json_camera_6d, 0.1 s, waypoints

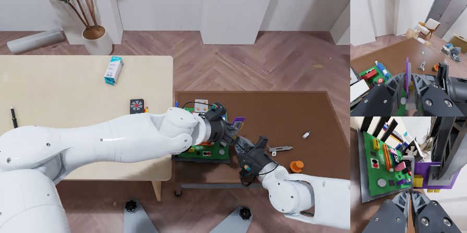R 218 82 806, -38 -49 78, 34 -86 -37, 3. L 185 38 752, 73 0 68, 59 51 -63, 18. Camera 814, 0 -51 -86
{"right": {"position": [0.218, 0.082, 0.806], "rotation": [-0.859, -0.122, -0.497, 0.338, -0.864, -0.373], "gripper": 0.003}, "left": {"position": [0.185, 0.038, 0.752], "rotation": [0.345, -0.861, -0.374, 0.587, 0.508, -0.630], "gripper": 0.018}}

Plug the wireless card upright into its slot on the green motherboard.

{"right": {"position": [0.218, 0.082, 0.806], "rotation": [-0.860, -0.122, -0.495, 0.338, -0.864, -0.373], "gripper": 0.000}, "left": {"position": [0.186, 0.039, 0.754], "rotation": [0.347, -0.859, -0.376, 0.590, 0.511, -0.625], "gripper": 0.019}}
